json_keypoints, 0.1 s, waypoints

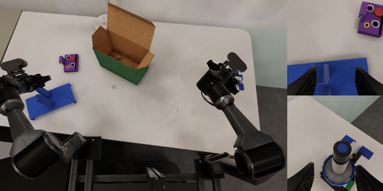R 353 -310 208, 50 -58 -64, -77 -64 -2, 51. L 237 496 181, 48 22 -85, 43 -90 1, 47. Camera -23 2 878, 34 4 -94, 12 -99 0
{"right": {"points": [292.7, -241.0, 285.8, 380.4, -287.2, 209.3, 325.8, -333.0, 207.6]}, "left": {"points": [179.8, 469.5, 283.4, 251.5, 465.5, 181.6, 222.9, 525.8, 180.9]}}

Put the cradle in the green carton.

{"right": {"points": [291.4, -243.1, 285.5, 378.1, -290.5, 208.4, 322.2, -336.2, 207.5]}, "left": {"points": [172.1, 470.7, 284.6, 242.3, 468.8, 181.5, 210.5, 529.2, 181.3]}}
